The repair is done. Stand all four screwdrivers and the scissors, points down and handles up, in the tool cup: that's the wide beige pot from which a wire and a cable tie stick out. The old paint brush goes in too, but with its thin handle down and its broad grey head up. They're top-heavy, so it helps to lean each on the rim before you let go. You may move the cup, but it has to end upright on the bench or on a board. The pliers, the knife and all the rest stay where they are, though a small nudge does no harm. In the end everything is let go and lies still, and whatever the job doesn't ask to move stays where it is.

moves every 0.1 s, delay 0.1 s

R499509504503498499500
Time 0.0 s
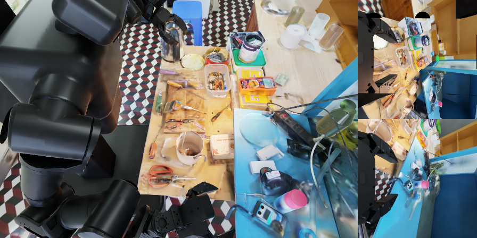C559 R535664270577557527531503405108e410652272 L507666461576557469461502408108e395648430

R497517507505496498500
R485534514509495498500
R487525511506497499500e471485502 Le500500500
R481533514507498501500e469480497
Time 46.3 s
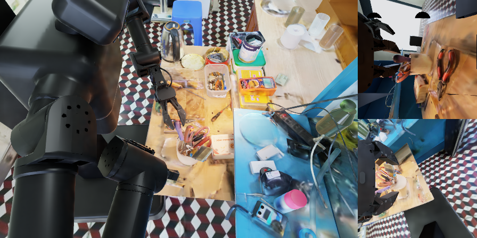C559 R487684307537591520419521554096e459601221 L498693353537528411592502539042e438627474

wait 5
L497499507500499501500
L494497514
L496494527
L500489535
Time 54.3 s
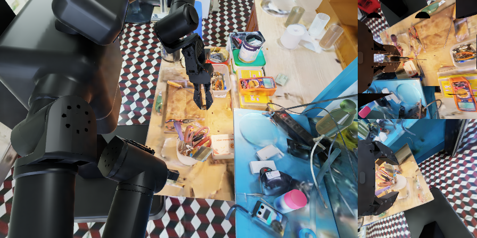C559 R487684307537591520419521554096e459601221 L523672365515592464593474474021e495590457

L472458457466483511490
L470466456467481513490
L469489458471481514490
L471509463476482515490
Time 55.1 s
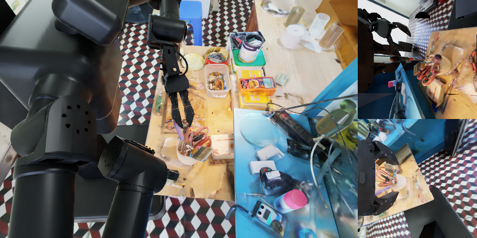C559 R487684307537591520419521554096e459601221 L503663337521555419596504527021e479613467

hold
hold
hold
L502508501500499501490
L503516501501498502490
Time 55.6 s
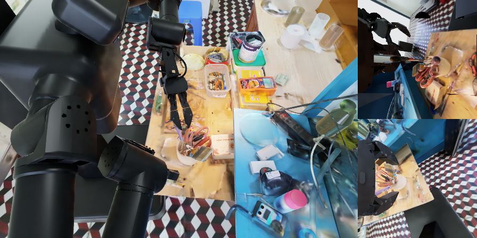C559 R487684307537591520419521554096e459601221 L503665336521554419596505528021e478614467

L502528501502496503490
L502533499502495503490
L500539499502496504490
L501540499502496504490
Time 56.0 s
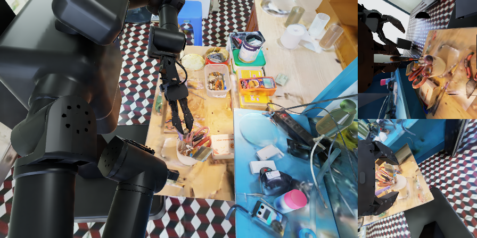C559 R487684307537591520419521554096e459601221 L505675337524557421594507534021e477619465

L501538499502495504490
L502535498502496504490e496521489
L502530498502498504490e498517490
L503524498502498504490
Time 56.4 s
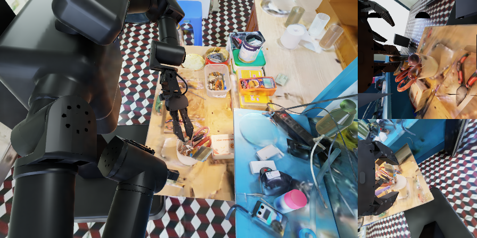C559 R487684307537591520419521554096e459601221 L506690336525560424592511539021e477626461

L503516498502499503490
L502511497502500503490
L501506500501501502516
L501500501500500500516
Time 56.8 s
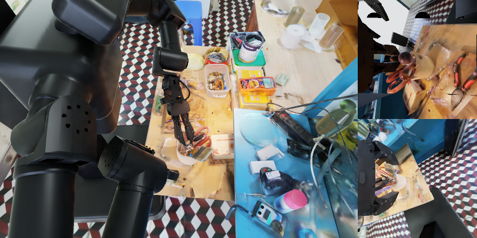C559 R487684307537591520419521554096e459601221 L507696335523563426591514540021e478628459

L501499502500500500514
L500499500500500500506
hold
hold
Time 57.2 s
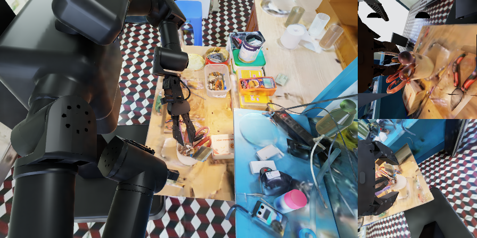C559 R487684307537591520419521554096e459601221 L507696335523563426591514540035e478628459

hold
hold
L498495505
L496490509
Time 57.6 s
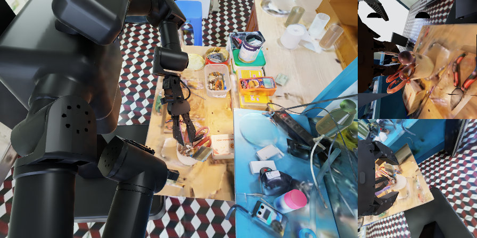C559 R487684307537591520419521554096e459601221 L506696336523563426591514540035e477628460

L496485518497497503500
L495480524494494505500
L496482529487486512500
L495485529481480518500
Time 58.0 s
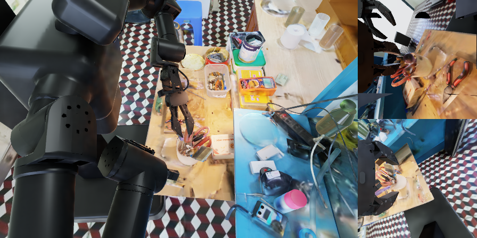C559 R487684307537591520419521554096e459601221 L505689343525559423586523545035e470622468

L495494534479477522500
L494497534478476524500
L494502538478475525500
L492505539478476526500
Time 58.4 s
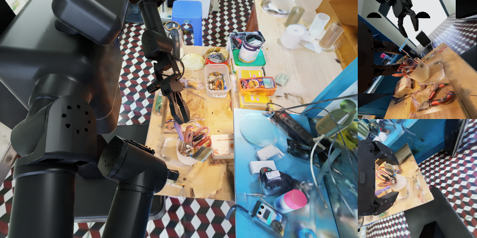C559 R487684307537591520419521554096e459601221 L504683356536541416555563555035e453613478

L492508541479476527500
L493508542480476526500
L491508542480477526500
L491509543479477527500
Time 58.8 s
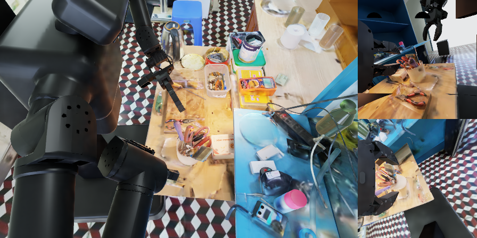C559 R487684307537591520419521554096e459601221 L502684372551530420507592539035e443605482

L492510545480477527506
L491511545481477527506
L491512546481477527507
L491512546481477528500
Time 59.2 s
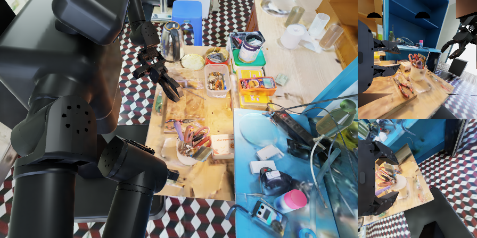C559 R487684307537591520419521554096e459601221 L500687387564530429465594508040e439598484

L491513549481477528505
L491514550482477527500
L490517552483476528506
L489517552484476528500e503489500
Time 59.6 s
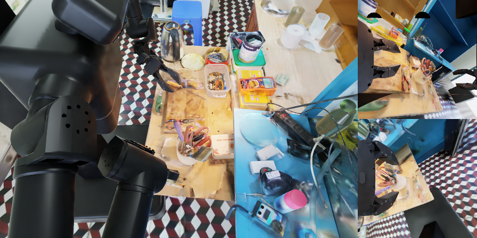C559 R487684307537591520419521554096e459601221 L497691406572539443436568465045e437592484

L488520553485476528507e504489500
L488521552485476528505
L488523549487476526505
L488525547489477524500
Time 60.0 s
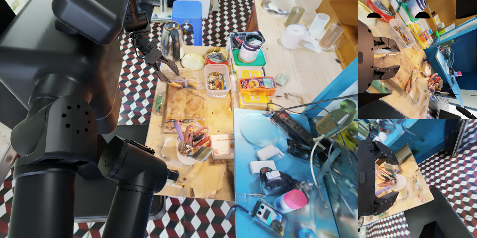C559 R487684307537591520419521554096e459601221 L494699430570559459438522425053e437588484

L489523534492484517500
L492521526496490511500
L495513512498495506500
L497505504
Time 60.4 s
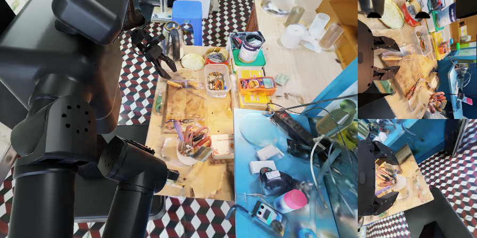C559 R487684307537591520419521554096e459601221 L491708443563570467453501412055e437587484

L498501500
L498501500
L498501500
L498501501
L498501501
L498501501
L498501501
L498501501
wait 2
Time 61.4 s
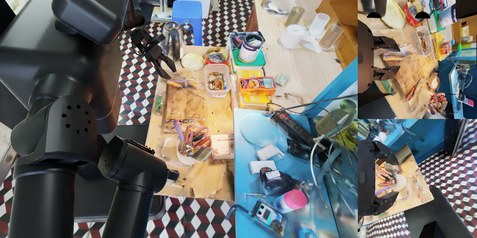C559 R487684307537591520419521554096e459601221 L490708443563571467454500411055e437588484

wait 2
L499510501500499500494
L499519502500499500494
L502526499500499500490
L505529500500499499493
L507526498500499499495
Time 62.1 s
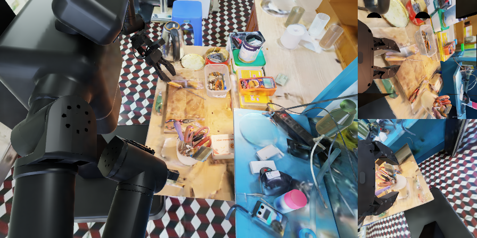C559 R487684307537591520419521554096e459601221 L490716444563571468455500411047e437595484

L508521498
L507514498
L506509498
L505504499500500500460
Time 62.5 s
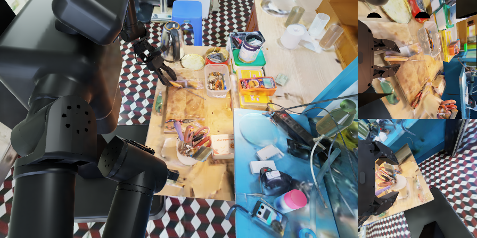C559 R487684307537591520419521554096e459601221 L492724443563571469455500411044e437603483

L504501498500500500460
L503499498499500499466
L503499499499500499480
L502500499500500500480
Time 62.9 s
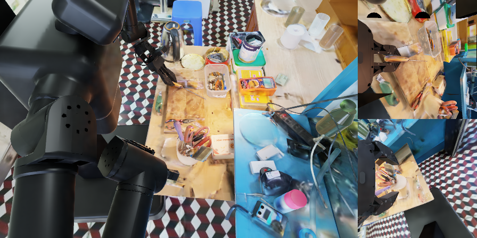C559 R487684307537591520419521554096e459601221 L492725443563571468455500411020e437604483

L501500498500500500480
L502499498
L502499499
L502499499
L502499498
L502499499
L502499499
L502499499
L502499499
L502499499
L502499499
L502499499
L502499499
hold
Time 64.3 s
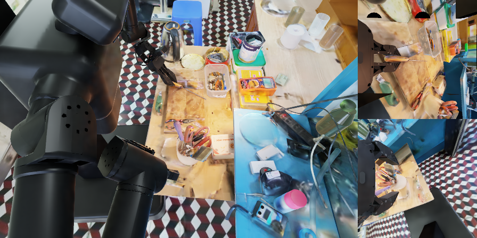C559 R487684307537591520419521554096e459601221 L493725443563571468455500411020e438604483

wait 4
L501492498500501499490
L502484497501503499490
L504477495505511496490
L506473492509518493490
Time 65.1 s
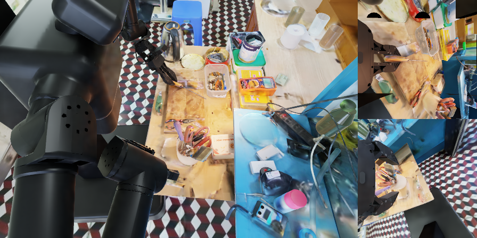C559 R487684307537591520419521554096e459601221 L493721441563570466451502413020e438600483

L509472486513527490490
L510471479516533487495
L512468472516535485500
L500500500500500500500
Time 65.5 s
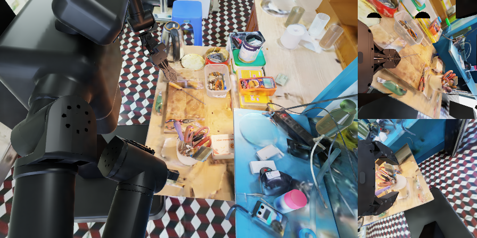C559 R487684307537591520419521554096e459601221 L495710433556569454422527444000e438591484

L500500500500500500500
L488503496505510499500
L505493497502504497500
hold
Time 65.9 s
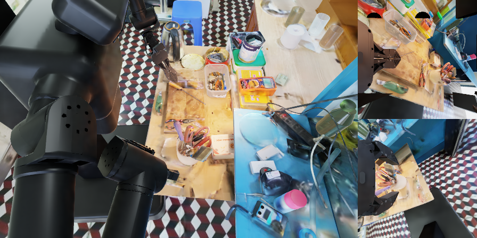C559 R487684307537591520419521554096e459601221 L495708432555568452419531450000e438588484

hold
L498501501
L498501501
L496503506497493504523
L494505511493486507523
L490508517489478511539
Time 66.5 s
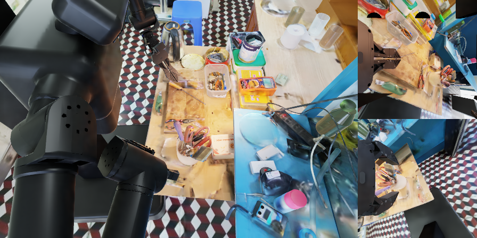C559 R487684307537591520419521554096e459601221 L496708433557568454422527443009e438589484

L488510521486472513528
L486510517488477512529
L487509513491483509518
L493504506495491505510
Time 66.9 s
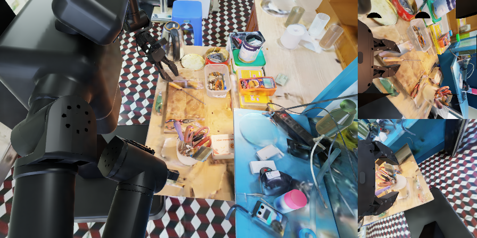C559 R487684307537591520419521554096e459601221 L493711440560570462442506419044e437590484

L494502501498498502500
L498500500
L498501500
L498501500
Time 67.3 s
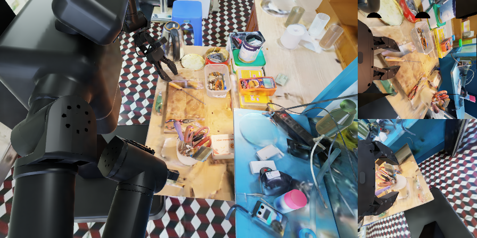C559 R487684307537591520419521554096e459601221 L492711441561570464449500414054e437591484

L498501500
L498501501
L498501501
L498501500
L498501500
L498501500
L498501500
L498501500
L500508498500502500500
L503515496501504500500
L508521495501505500491
L512523495500505500491
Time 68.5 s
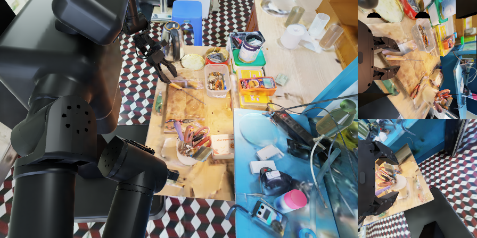C559 R487684307537591520419521554096e459601221 L492716440559571462446500416053e437595484

L511521496500503500491
L510518498501502499500
L507513498
L505509499
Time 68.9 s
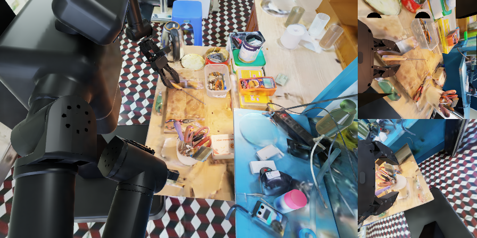C559 R487684307537591520419521554096e459601221 L495724438557571459442500419044e438602483

L503504500500500500460
L502501501500500500460
L502499501500500500467
L501500500500500500480
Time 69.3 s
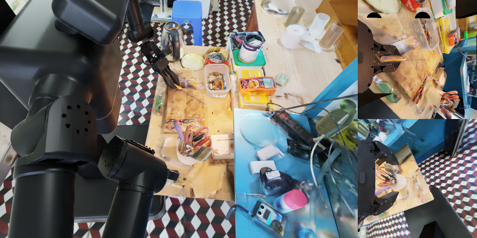C559 R487684307537591520419521554096e459601221 L496725438558571459442500419021e439604483

L500500501500500500480
L500500501500500500480
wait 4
L502493500501501499490
L503486499
L506478496505510496490
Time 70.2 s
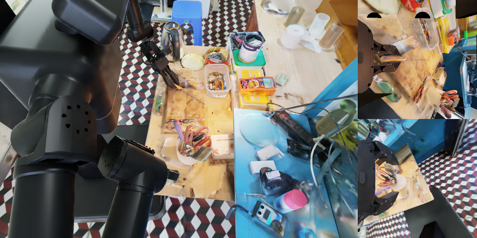C559 R487684307537591520419521554096e459601221 L496724438557571459441501419021e439603483

L507473491509518493490
L510471485513527489490
L510471477515533487490
L512468471515535485490
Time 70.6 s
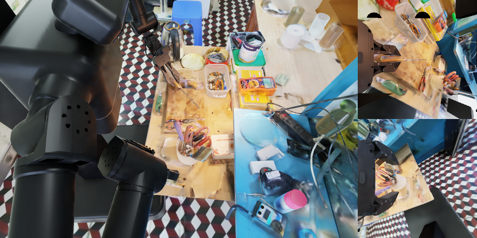C559 R487684307537591520419521554096e459601221 L496715433550572453420519443021e439593484

L512466466515536484490
L511465461514537484490
L511463458512537483490
L510462456511536482490
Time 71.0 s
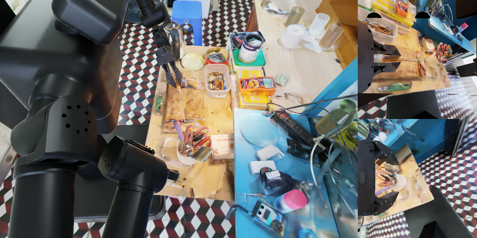C559 R487684307537591520419521554096e459601221 L498703419537574444410544499021e439586484

L509462455511536481490
L509461451510537481490e509499500
L510460449509537480490e512509500
L507460446508537479490
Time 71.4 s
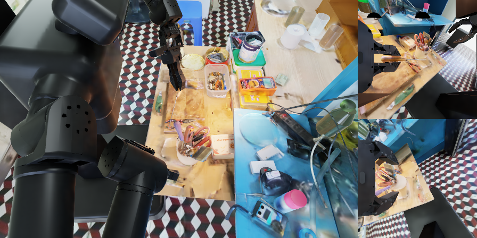C559 R487684307537591520419521554096e459601221 L500689401525576440438560550021e441586484

L506460445508536479490
L508458444508536477490
L509458443507536476490
L509459442507534475490
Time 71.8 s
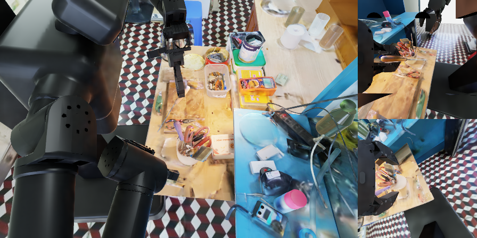C559 R487684307537591520419521554096e459601221 L501675380515579441492561579021e451602481

L509458441507534473490
L507460441508533472490e571550442
L507464441510532472490e576531431
L506470442510530472490
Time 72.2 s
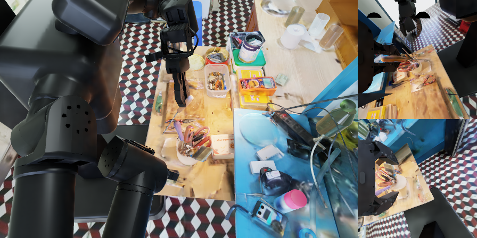C559 R487684307537591520419521554096e459601221 L504660357517581444551541576021e475624463

L505476446511528472490
L503488459510521478490
L502497470507514484490
L502501486504507492490
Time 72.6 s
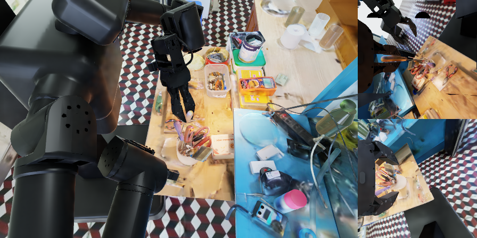C559 R487684307537591520419521554096e459601221 L505653338526582448583508556021e497624438

L500500495501502498490
hold
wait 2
L501508499501500500490
L501517498502500501490
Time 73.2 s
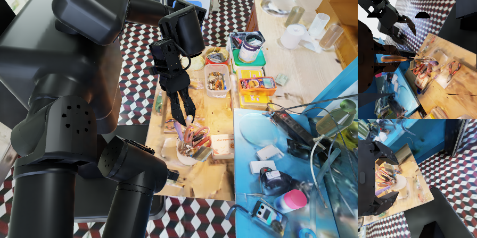C559 R487684307537591520419521554096e459601221 L505653335528582449585504553021e500623434

L500529496503501503490
L500537495503501503490
L500541495503500504490
L499542494503500504490e493515493
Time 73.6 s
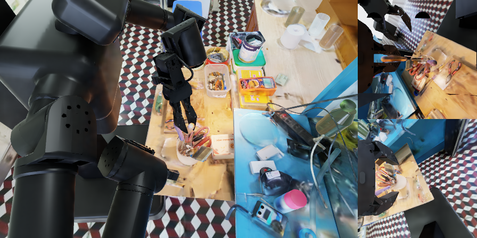C559 R487684307537591520419521554096e459601221 L507665334526584452585503553021e498628432

L501538494504500504490
L501534494505501504490
L503527493504501504490
L504522493504501505490
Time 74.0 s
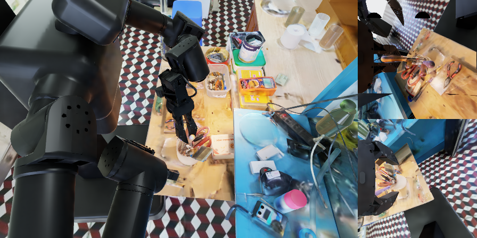C559 R487684307537591520419521554096e459601221 L508679331522587456585505553021e496632428

L505516496504500504490
L505511496504500502490
L502504498502500501515
L500499500501500500515
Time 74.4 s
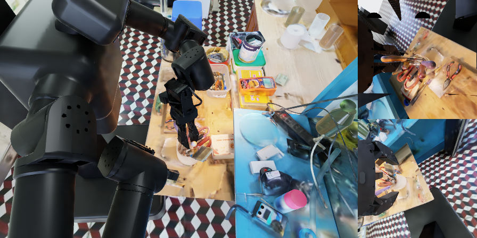C559 R487684307537591520419521554096e459601221 L509685329517590461585507553021e497632423

L501499501500500500513
L500500500500500500506
L500500501
hold
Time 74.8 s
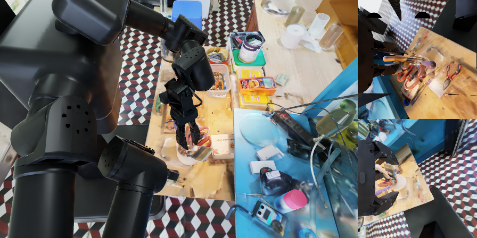C559 R487684307537591520419521554096e459601221 L509685329517591461585507553034e498632423

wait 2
L499494503
L498489505
L497479511
L495471516
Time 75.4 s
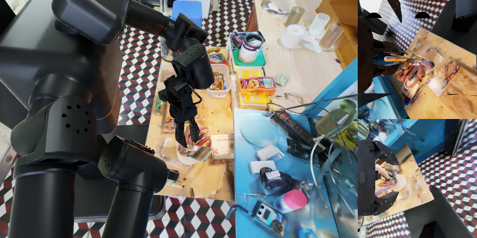C559 R487684307537591520419521554096e459601221 L508682331517591462585507553035e498630425

L493466524499500499509
L490467531499501499509
L489472538500501499526
L488477541500500499522
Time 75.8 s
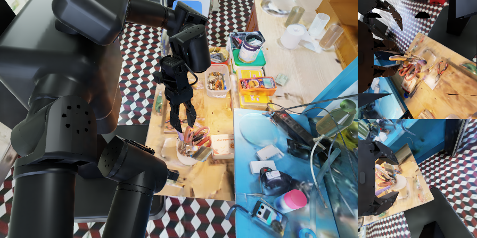C559 R487684307537591520419521554096e459601221 L504670342516591461585508552044e498624435

L490484534499500499527
L492489527499500499518
L495495513500500499511
L498498503
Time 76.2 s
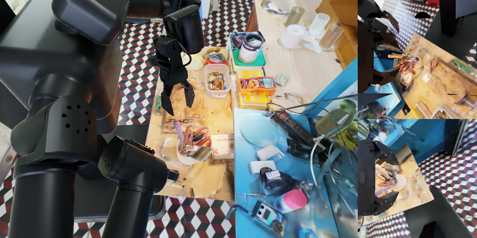C559 R487684307537591520419521554096e459601221 L500664354517591461585507553071e494620447

Le501496502
Le501496502
hold
hold
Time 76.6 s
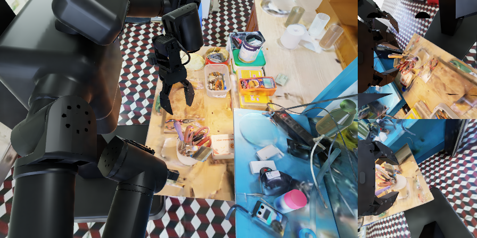C559 R487684307537591520419521554096e459601221 L500664355517591461585506553075e494619448

hold
hold
hold
hold
